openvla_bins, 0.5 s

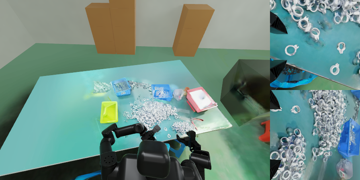R 443 418 1080, -17 -18 97, 98 -16 14, 94. L 178 468 1104, 35 42 84, 57 61 -55, 55. Camera 1196, 0 -66 -75

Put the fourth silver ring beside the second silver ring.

128 128 128 128 128 128 255 137 129 127 128 129 130 150
